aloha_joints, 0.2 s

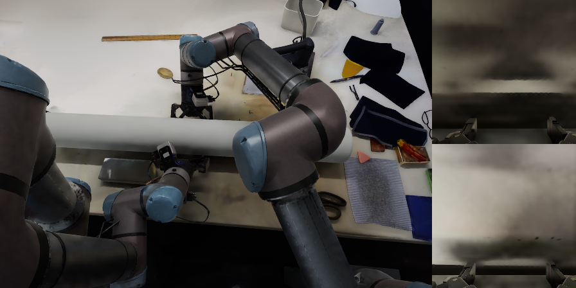R joints 120 -25 40 -63 -69 -157, 464 155 10, -72 -1 -69, 1 -100 0, 87. L joints 12 -69 156 -188 -46 -73, 375 156 15, 71 2 -71, -1 100 1, 87. Camera 73 -1 773, 42 8 -90, 9 -99 -5
[0.215, -1.201, 2.730, -3.287, -0.809, -1.279, 0.99, 2.103, -0.434, 0.690, -1.103, -1.212, -2.748, 0.99]

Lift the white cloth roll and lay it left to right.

[0.191, -1.204, 2.744, -3.281, -0.809, -1.315, 1.00, 2.103, -0.424, 0.658, -1.093, -1.216, -2.746, 1.00]
